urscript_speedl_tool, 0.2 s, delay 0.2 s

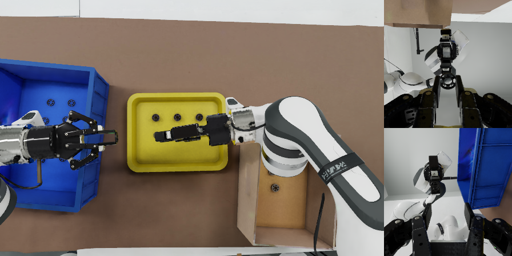R -51 597 24, -99 8 -13, 8 100 -3, 55. L -164 573 23, 99 8 8, -8 2 100, 23. Camera 862, 4 100 8, 100 -4 0

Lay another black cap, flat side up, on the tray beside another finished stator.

speedl(in_tool([0.000, -0.011, 0.018, 0.02, 0.01, -0.01]), a=5) # right
rq_move(97) # right
speedl(in_tool([-0.016, -0.003, 0.044, -0.01, -0.03, -0.02]), a=5) # left
rq_move(255) # left
